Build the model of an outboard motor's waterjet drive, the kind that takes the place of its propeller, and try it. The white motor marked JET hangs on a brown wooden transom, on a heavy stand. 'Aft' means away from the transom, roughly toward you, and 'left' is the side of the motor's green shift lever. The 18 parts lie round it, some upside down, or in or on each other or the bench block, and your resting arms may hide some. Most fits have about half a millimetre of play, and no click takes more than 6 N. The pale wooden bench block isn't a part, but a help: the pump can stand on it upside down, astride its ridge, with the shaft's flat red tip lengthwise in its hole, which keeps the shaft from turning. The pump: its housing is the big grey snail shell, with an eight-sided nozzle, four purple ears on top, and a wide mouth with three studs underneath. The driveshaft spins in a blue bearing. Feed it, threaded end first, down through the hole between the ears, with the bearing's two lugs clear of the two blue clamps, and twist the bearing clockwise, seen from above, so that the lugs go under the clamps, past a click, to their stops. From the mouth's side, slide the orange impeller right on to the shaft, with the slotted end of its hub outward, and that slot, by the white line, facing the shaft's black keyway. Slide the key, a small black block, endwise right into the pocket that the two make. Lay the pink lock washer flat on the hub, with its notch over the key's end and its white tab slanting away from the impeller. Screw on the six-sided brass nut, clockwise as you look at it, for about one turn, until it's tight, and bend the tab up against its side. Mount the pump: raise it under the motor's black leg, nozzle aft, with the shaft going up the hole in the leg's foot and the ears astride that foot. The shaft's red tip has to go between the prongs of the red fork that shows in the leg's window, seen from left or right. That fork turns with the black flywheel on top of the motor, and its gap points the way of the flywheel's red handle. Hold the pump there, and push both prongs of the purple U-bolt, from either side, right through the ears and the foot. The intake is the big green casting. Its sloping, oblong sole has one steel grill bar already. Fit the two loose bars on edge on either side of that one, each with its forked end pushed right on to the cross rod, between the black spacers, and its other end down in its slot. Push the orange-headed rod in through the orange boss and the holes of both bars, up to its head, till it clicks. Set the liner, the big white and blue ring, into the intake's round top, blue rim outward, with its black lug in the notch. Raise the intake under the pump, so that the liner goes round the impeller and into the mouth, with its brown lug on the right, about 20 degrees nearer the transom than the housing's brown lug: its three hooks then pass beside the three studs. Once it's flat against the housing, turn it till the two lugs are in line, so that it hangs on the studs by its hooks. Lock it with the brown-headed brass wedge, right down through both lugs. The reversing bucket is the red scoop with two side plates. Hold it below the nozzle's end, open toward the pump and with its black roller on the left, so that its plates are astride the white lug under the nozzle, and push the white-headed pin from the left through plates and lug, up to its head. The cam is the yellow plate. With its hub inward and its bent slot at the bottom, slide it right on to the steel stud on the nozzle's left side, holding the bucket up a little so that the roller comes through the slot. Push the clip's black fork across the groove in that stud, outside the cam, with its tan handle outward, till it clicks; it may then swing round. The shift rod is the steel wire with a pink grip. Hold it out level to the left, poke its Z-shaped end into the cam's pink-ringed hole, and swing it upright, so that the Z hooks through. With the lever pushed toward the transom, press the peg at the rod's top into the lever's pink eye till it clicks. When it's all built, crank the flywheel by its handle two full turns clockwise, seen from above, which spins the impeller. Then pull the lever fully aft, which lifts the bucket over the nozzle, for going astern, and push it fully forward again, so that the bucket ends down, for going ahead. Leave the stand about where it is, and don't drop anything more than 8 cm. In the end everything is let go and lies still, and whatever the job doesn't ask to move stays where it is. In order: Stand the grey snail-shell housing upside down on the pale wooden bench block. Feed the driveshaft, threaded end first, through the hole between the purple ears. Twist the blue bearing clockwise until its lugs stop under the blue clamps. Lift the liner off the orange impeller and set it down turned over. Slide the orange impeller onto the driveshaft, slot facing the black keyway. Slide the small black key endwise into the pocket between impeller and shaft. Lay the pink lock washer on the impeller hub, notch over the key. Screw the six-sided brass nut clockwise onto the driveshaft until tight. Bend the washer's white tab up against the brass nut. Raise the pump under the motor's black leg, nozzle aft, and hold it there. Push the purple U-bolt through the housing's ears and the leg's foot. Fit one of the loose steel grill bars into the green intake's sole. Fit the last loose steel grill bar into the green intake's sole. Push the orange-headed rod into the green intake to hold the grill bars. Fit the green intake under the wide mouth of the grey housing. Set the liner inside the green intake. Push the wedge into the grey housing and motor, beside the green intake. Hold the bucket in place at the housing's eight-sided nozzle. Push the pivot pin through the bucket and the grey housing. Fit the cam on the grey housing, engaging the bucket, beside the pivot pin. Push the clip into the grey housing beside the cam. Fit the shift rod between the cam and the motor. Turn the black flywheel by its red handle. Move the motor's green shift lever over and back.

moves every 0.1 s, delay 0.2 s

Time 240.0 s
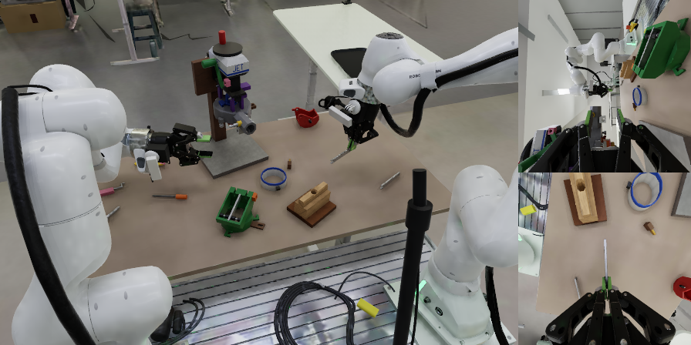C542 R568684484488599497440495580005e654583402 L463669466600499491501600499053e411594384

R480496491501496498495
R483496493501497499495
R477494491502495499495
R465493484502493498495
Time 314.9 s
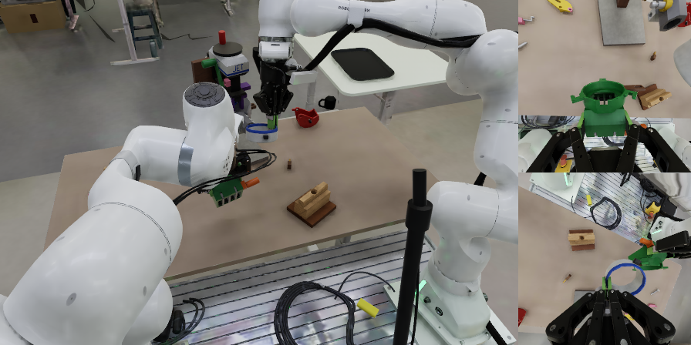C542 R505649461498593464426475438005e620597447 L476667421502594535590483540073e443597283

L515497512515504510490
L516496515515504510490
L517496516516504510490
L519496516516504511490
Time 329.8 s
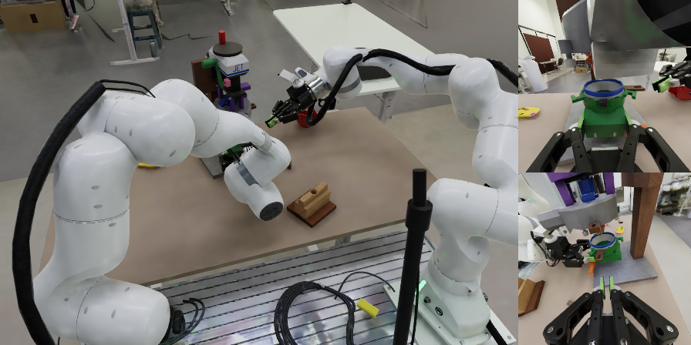C542 R503688522420542457461518590012e636628468 L476694500469513594595499532073e444594383

R493509513496506498500
R494508512495506499500 Le495502504
R494510509496504500500 Le494502504
R495508507497503500500
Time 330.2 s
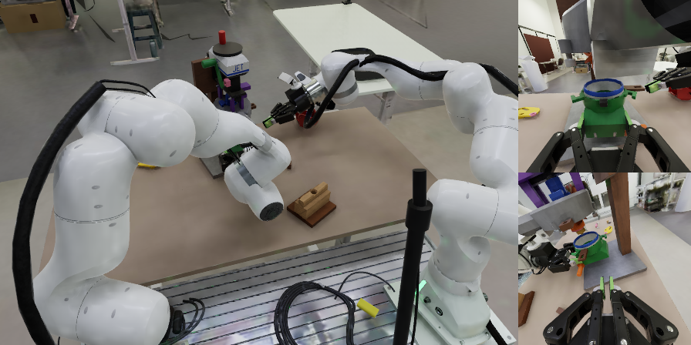C542 R501693529417541463471525592012e635633470 L476694500469513594595499532073e444594383

R496505505
R495504504499502499500
R495505505498502499500
R496507505498503499500
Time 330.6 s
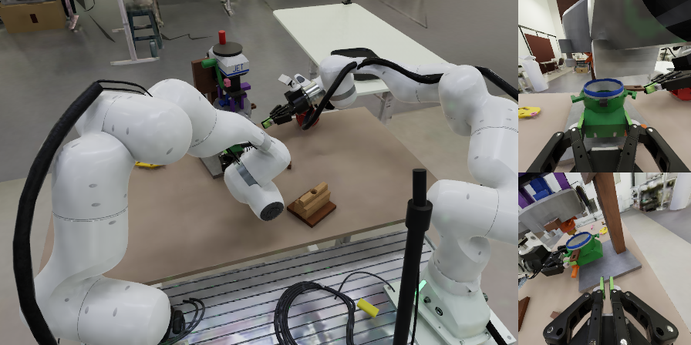C542 R500695532415540465475528593012e634635470 L476694500468513594595499532073e442594384

R496506505498502500500
R496505503
R497503501
R498502499
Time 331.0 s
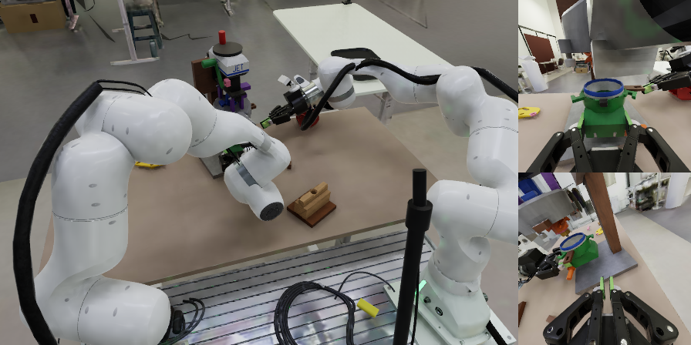C542 R499697534414539468479530593012e633636471 L476694500469513594595499532073e442594384

R498501499
R499501499
R499501499
R498502498
R498502498
R498502498
R499502499
R499502499
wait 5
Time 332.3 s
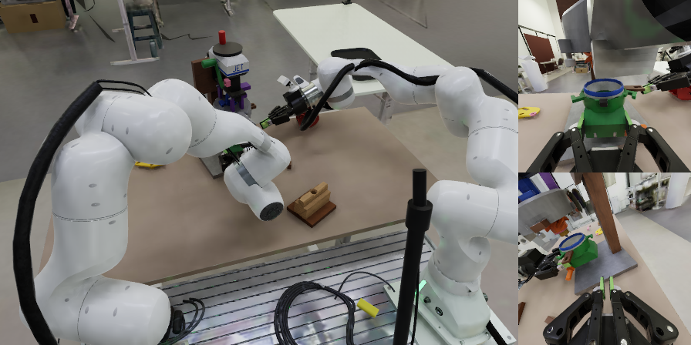C542 R498697534414539467479531593012e632636471 L476694500469513594595499532073e442594384

hold
hold
L500499499501500500490
L500497499502499501490
L501492499503497501490
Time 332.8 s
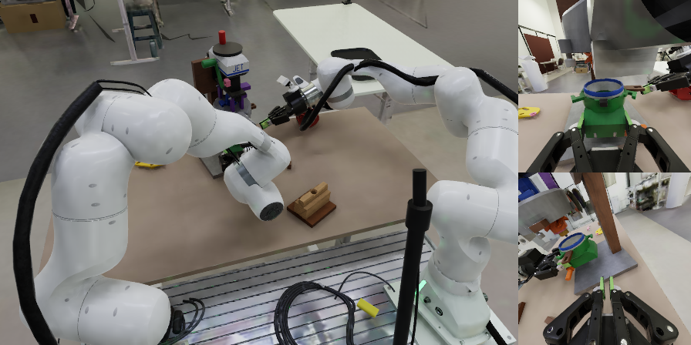C542 R498697534414539467479531593012e632636471 L476694500469513594595499532073e442594384

L502489500502496501490
L503487501501492500490
L502486501500489500490
L504487501499485500490
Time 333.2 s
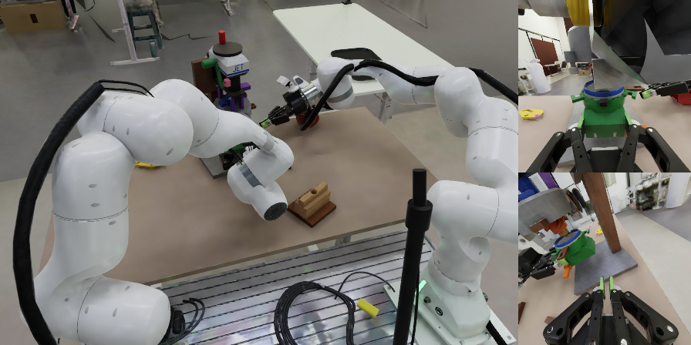C542 R498697534414539467479531593012e632636471 L476691499465509593593499536073e443595384

L506490502499482500490
L505492503499480501490
L505494504499480501490
L504495503499482500490
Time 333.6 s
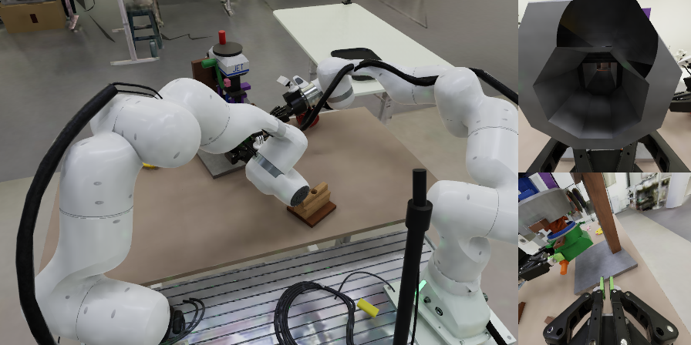C542 R498697534414539467479531593012e632636471 L477685500445509583583498555073e447598386

L504495503499483500490
L504496502499487500490
L504498501500491501490
L502499501500496501490
